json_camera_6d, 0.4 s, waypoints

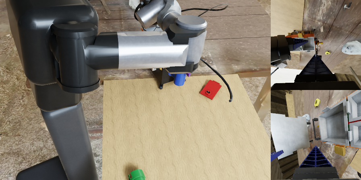R 42 -305 1166, -2 -16 99, 16 97 16, 0. L 26 -404 1130, 18 63 76, -38 -67 64, 2. Camera 895, 0 -69 -73
{"right": {"position": [0.042, -0.305, 1.166], "rotation": [0.986, -0.164, -0.005, 0.163, 0.973, 0.162], "gripper": 0.000}, "left": {"position": [0.026, -0.404, 1.130], "rotation": [-0.907, 0.403, -0.121, -0.381, -0.666, 0.641], "gripper": 0.002}}

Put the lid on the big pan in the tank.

{"right": {"position": [0.042, -0.305, 1.166], "rotation": [0.987, -0.163, -0.005, 0.162, 0.973, 0.163], "gripper": 0.000}, "left": {"position": [0.035, -0.399, 1.137], "rotation": [-0.902, 0.411, -0.130, -0.394, -0.663, 0.637], "gripper": 0.000}}
